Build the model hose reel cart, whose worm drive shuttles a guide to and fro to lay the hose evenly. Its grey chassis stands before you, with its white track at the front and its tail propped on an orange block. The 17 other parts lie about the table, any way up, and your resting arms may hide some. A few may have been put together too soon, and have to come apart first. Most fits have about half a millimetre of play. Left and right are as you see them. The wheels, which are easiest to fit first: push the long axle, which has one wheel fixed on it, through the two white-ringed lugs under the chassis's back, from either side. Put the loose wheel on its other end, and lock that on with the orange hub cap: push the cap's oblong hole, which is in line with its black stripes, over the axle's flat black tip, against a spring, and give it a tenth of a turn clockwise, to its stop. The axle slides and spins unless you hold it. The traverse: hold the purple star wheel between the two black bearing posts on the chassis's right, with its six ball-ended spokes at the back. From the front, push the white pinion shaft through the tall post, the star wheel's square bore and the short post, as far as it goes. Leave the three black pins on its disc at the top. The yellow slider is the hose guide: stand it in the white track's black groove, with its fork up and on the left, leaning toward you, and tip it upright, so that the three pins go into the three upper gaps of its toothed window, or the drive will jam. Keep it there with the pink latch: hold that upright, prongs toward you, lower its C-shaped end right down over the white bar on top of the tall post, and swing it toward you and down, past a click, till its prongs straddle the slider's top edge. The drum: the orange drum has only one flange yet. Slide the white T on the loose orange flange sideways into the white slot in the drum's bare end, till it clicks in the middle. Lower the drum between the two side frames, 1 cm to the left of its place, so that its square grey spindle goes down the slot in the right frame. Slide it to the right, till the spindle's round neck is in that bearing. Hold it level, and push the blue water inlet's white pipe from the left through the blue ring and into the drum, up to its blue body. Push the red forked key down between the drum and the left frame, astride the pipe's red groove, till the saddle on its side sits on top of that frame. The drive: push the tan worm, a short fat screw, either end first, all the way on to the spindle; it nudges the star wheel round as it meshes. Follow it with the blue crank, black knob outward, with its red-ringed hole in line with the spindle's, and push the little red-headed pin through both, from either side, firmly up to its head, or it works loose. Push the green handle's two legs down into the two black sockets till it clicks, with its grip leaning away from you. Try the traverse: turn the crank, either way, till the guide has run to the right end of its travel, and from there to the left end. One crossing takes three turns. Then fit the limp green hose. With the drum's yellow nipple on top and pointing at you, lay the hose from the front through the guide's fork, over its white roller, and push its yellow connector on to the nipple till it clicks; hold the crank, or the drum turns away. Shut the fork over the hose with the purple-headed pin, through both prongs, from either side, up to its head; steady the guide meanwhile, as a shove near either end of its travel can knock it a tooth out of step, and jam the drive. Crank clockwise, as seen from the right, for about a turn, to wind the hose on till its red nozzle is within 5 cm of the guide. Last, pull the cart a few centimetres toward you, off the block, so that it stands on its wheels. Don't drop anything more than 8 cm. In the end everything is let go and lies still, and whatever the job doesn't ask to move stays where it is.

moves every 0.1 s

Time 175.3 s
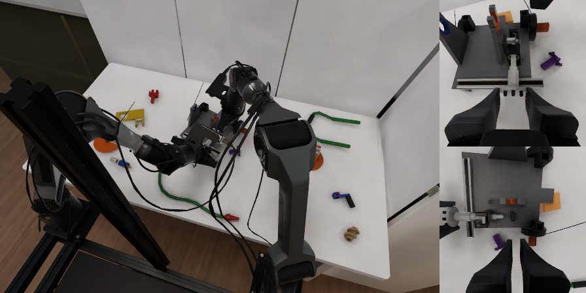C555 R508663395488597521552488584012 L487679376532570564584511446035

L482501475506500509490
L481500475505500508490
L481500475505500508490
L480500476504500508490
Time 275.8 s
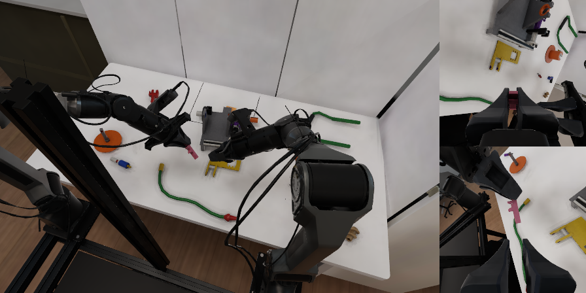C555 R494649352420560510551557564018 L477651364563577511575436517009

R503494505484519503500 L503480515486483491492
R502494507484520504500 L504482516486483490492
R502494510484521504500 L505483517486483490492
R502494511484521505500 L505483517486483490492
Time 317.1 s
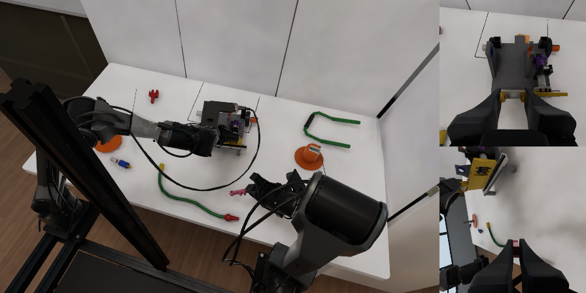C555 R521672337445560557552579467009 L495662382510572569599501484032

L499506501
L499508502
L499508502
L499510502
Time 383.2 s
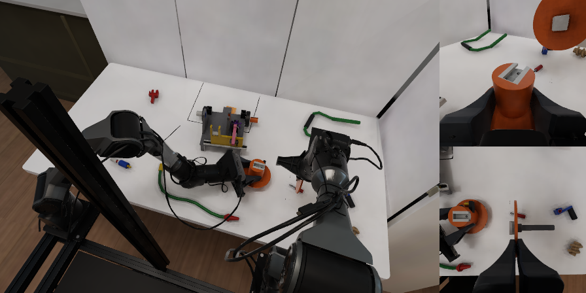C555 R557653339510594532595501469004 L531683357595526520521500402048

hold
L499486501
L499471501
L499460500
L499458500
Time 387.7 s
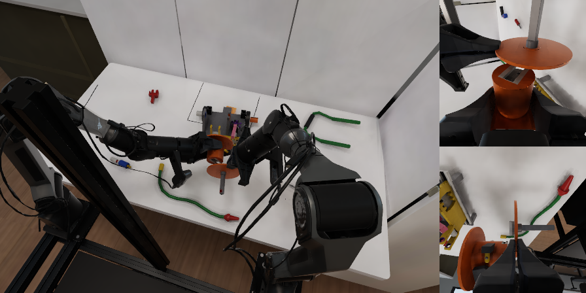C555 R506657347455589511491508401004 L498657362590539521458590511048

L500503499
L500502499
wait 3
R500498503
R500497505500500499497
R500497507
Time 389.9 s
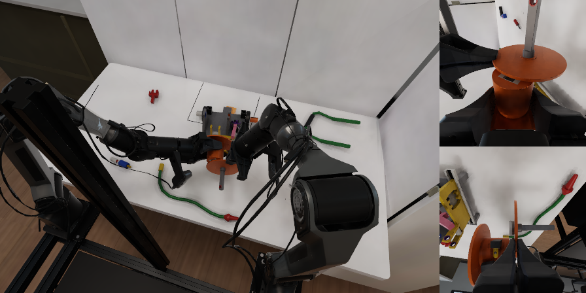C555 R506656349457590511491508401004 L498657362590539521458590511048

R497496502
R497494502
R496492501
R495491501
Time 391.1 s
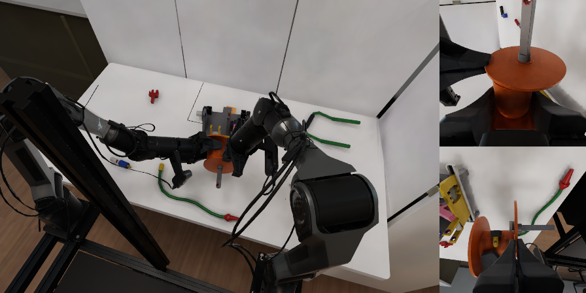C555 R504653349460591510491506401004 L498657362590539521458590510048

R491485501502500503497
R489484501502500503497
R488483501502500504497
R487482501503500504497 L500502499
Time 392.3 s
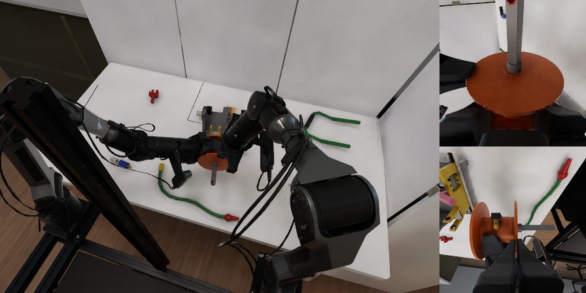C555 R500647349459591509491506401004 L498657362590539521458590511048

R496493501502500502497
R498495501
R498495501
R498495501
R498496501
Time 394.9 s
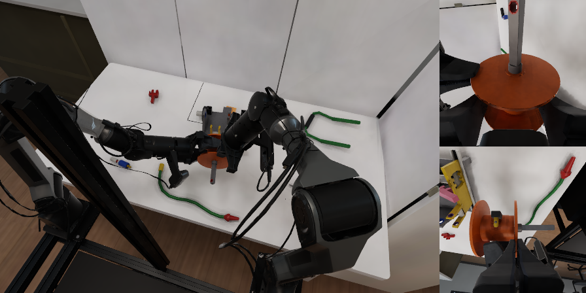C555 R500647350459590511491509401004 L497655361590539520458590512069

R500501498 L481494496
L483496497
L484496498
L484496498
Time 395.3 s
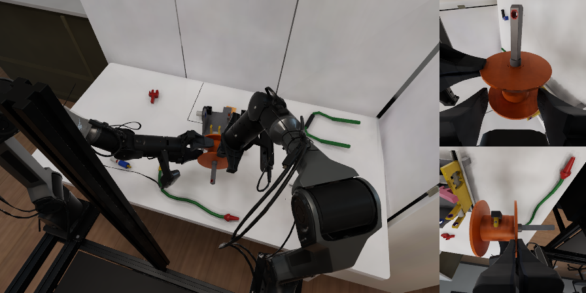C555 R500647350459590511491508401004 L492653360590539520458590512069

L486497498
L487498498
L488498498
L488498498
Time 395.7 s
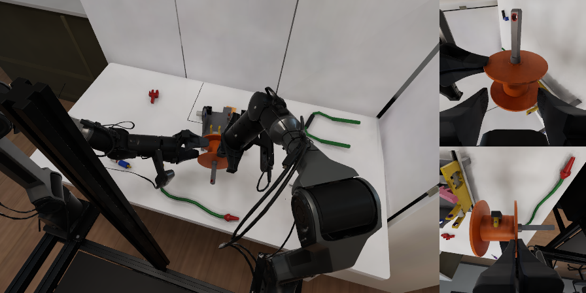C555 R500647350459590511491508401004 L488651359590539520458590512069

L488498499
L490500499
L493501500
L495501500
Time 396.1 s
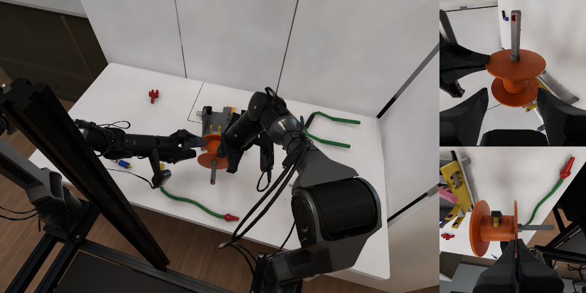C555 R500647349459590511491508401004 L486651358590539520458590512069

L496501500
L496501500
L496502500
L497501500
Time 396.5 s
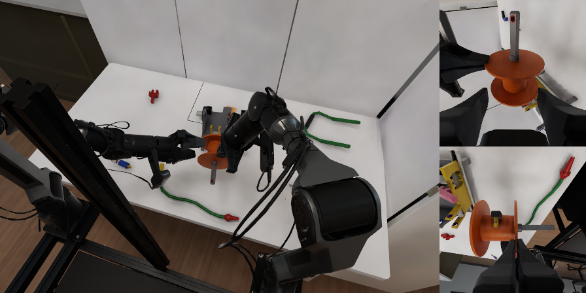C555 R500647349459590511491508401004 L486651358590539520458590512069

L498501500
hold
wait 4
L488494498
L475489495
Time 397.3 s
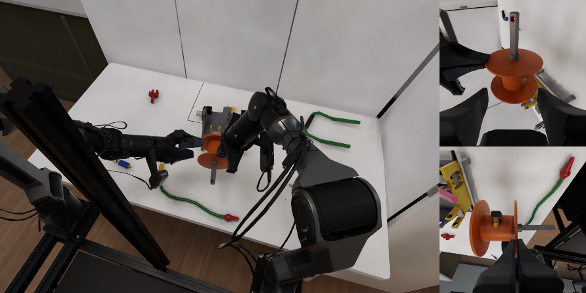C555 R500647349459590511491508401004 L483650358590539521459590511069

L469491492498499502500
L469496491497500505500
R500486506505496499497 L479509493494498510500
R500472512510493498497 L488520495492497513500
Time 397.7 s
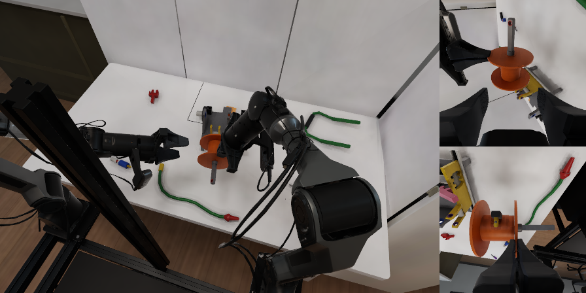C555 R500646350459591511493509401004 L474649356587544521454588506069

R500467515512492497497 L494523497492497513500
R500461515515490496497 L497522497492496513500
R501457515516489495497 L498523497492495514500
R501463512514491496497 L498521498493496513500
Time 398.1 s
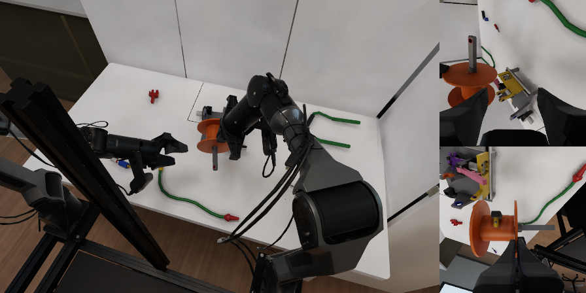C555 R500635355461590519503522403004 L472656355579558521441581496069

R503470513514489494497 L495523499492494514495
R504478515514487491497 L493524499491492516495
R505486518514484488497 L490526498492490519495
R505494520513482486497 L487526498492489520500
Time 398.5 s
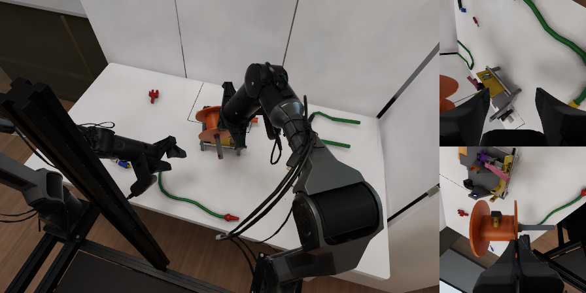C555 R501629358465590525516532407004 L469662355568570522431571484064

R505500521512482485497 L484524499493488520500
R505502522511481485497 L483523499494487520500
R505501523511481485497 L481520500495486520500
R505499525512481485497 L479517500496486520500
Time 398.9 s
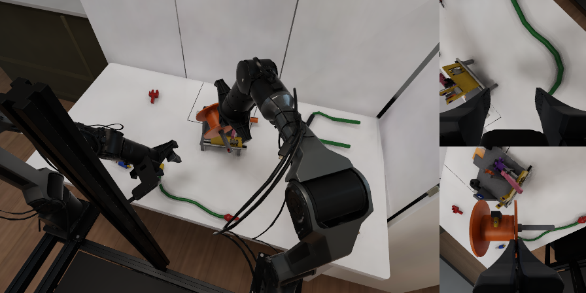C555 R503631365476593527543535417004 L462670355545586525421551467063

R504498525512481485497 L478513501498486520495
R503497525512481485497 L477511501500485520495
R502497526512481485497 L476508501501484519495
R502496526512481485497 L475505501502484519500
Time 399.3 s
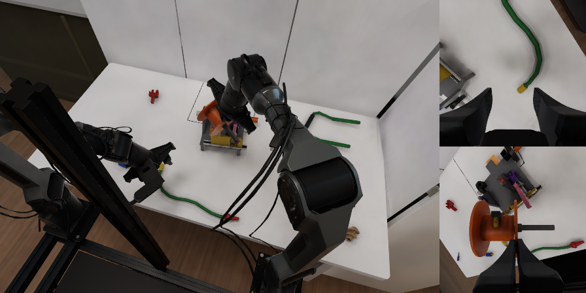C555 R504633371485594531564533431004 L454673354522593529419534452057

R501496527512481485497 L475502502504484519500
R501495527511481485497 L475500503506484518500
R500494527511481485497 L474500506506484518495
R499494527511481485497 L475501509507484518495
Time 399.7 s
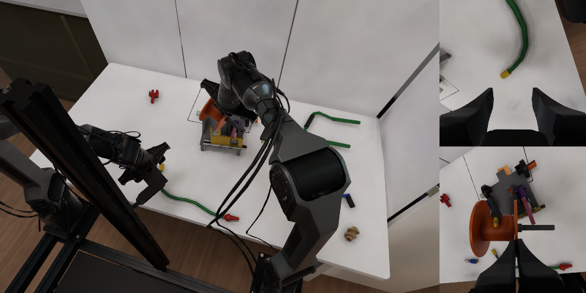C555 R505634377494593535582525448003 L445673355498594535425522438053

R498493527511481485497 L474504513506485519494
R498493527511481484497 L473508516506484519500
R498492526510480484497 L472512519505484519494
R497491526510480484497 L470515522504484519500
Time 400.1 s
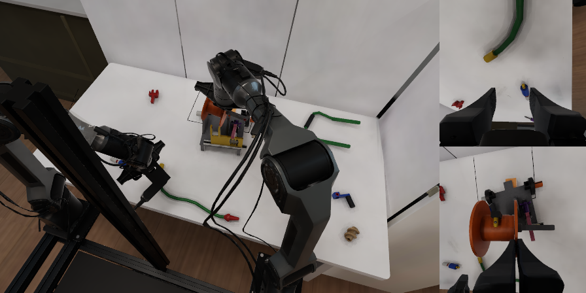C555 R505634384502591541594512467003 L437676359474589537434512426045

R497494527509481485497 L469517521503484519494
R497497527509483486497 L468517521502485519500
R500509528508489491497 L467516518502485519493
R502518528506494495497 L468514516502486518495
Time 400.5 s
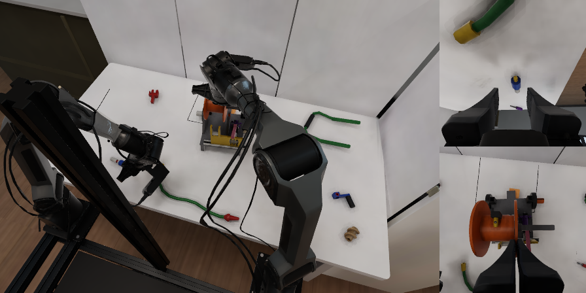C555 R504637391507589546599501483003 L426682365451582531448501415038

R502516523505497499497 L476509512502490514500
R503518518504499499497 L486504508501495509500
R504516515504499500497 L494500505501499505500
R503514515504499500497 L498499503501501504500
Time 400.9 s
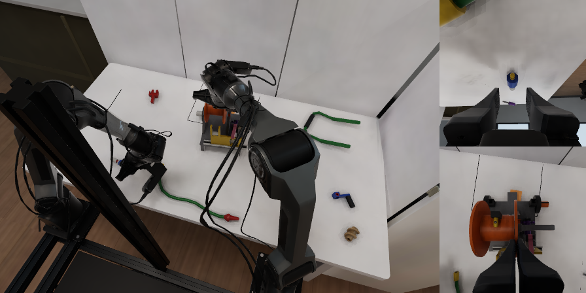C555 R504645395507589546599500485003 L422684366443578528455499411036

R503509513504500500497 L499498503501501503500
R502506510504500500497 L499498503500501503500
R502505508504500501497 L499498502500501503500
R501504507504499501497 L498499502500501503500
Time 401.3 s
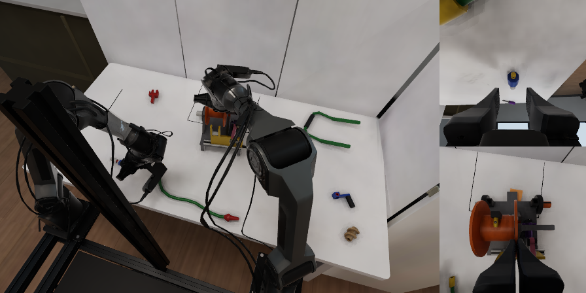C555 R504650396508588546599499485003 L422683367442577528455499411036

R501504507504499501497 L498500501
R501503507504500500497
R502503507504500500497
R502503507503500500497
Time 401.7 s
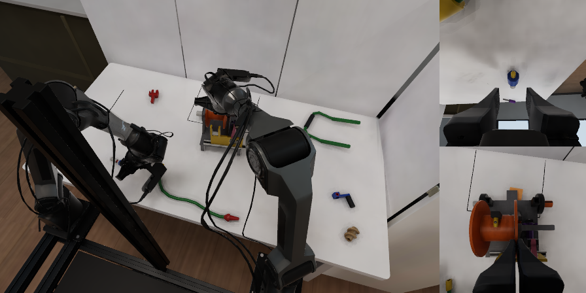C555 R504652396508588546599499484003 L421683367441576528455498411036

R501501506503499501497
R501498506503499501497
R501498505503500501497
R501498505
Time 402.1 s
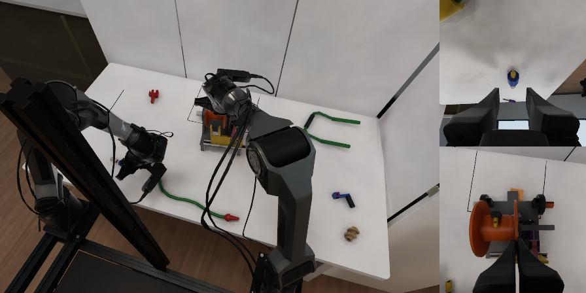C555 R504653396507588547599500485003 L421683367441576528454498411036

R501498504
R501498504
R502498504
R501497503
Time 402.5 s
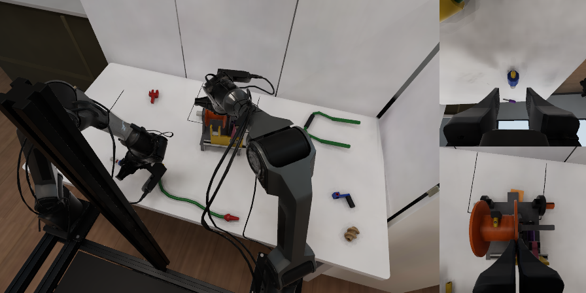C555 R504653397507587548599501485003 L421683367441576528454498411036

R501497502
R500497502
R500498502
R500498501
R500498501
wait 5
L496506502
L491512504
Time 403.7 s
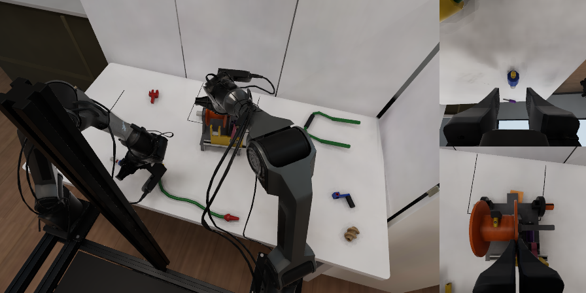C555 R505653397507587549599501485003 L421684367441576528454498411036

L488516506
L485519507
L485519506
L485520506
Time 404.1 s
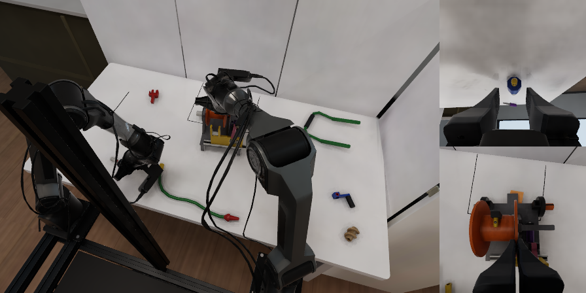C555 R505653397507587549599501485003 L417689370441575528454497411036

L490514504
L495508501
L497504499
L498503498
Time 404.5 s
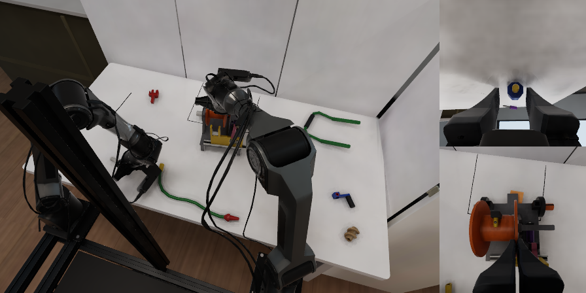C555 R505653397507587549599501485003 L415691371441576529454497411036

L498503498500499499464
L498502499500499499464
L498502499500500499479
L498501499500500499482
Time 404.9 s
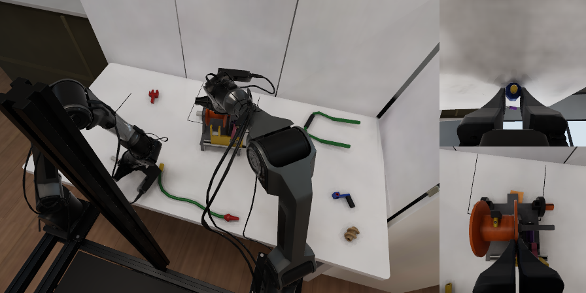C555 R505653397507587549599501485003 L415692371441576529454498411020

L500501499500500499482
L501501499500500499482
L502486499
L502470499
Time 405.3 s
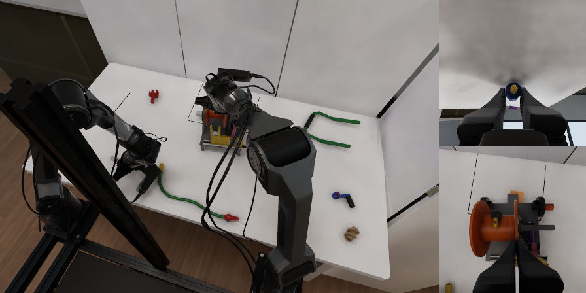C555 R505653397507587549599501485003 L415691371442576529454499411020

L501473499
L499481499
L499490500
L500493500
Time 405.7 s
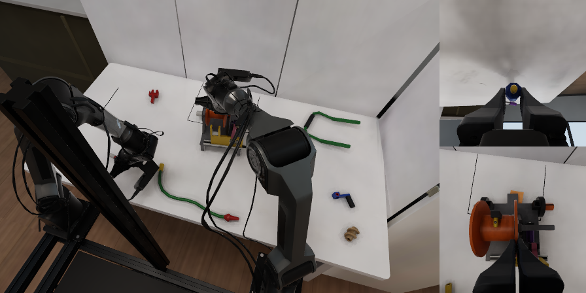C555 R505653397507587549599501485003 L415686370443577529453498412020

L501493500
L501493500
L501494501
L502497500
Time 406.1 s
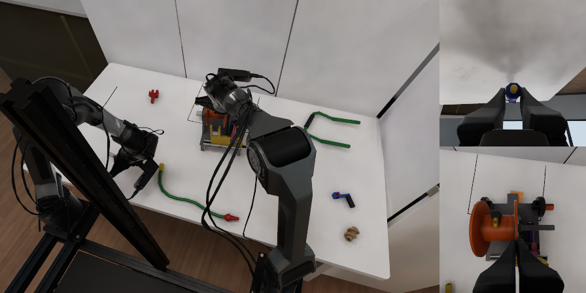C555 R505653397507587549599501485003 L415685371442576529454498411020

L501499500
hold
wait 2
L492480496500499495490
L484460491500497490490
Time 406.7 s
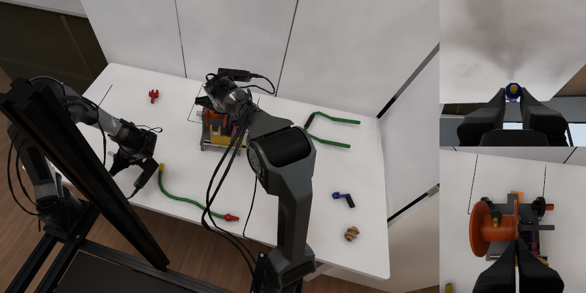C555 R505653397507587549599501485003 L415683371443577529454500411020

L479458486500493489490
L478468483499489490490
L487487486499484491490
L496500489499480492490
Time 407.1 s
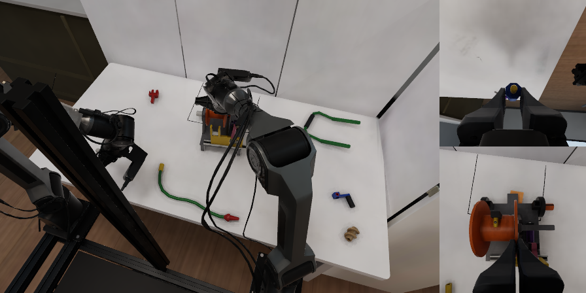C555 R505653397507587549599501485003 L411671366452585524465506407020

L503506491500477493490
L507507493501475492490
L510507494501475492490
L510508495501475492490
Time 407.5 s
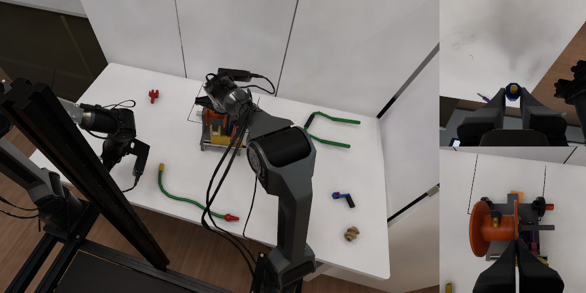C555 R505653397507587549599501485003 L413672363455588512490509401020

L512508496501475493490
L513508497501475493490
L514507498501475492490
L515507498501475492490
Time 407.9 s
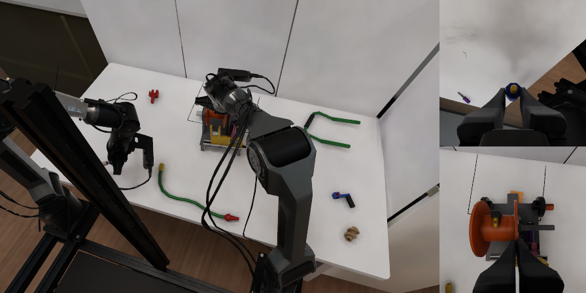C555 R505653397507587549599501485003 L417673361459591502517509402020

L516507499501475493490
L517507500501474493490
L517507501501474493490
L518507502501474493490
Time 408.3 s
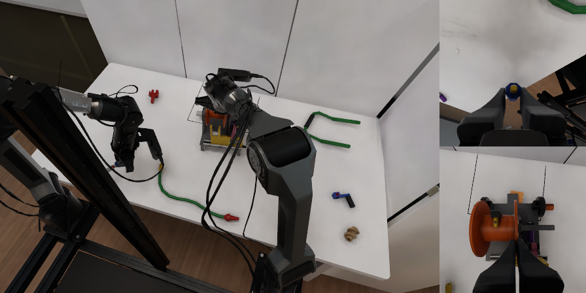C555 R505653397507587549599501485003 L421674360466594492543508410020

L518506503501474493490
L519505504500474494490
L519505505500474494490
L519505505500474494490
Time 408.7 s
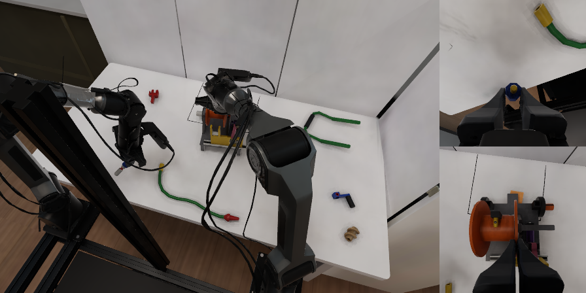C555 R505653397507587549599501485003 L427675360475595484566504425020

L519505506500474494490
L519504507500474494490
L520504509500474495490
L520503510499473495490
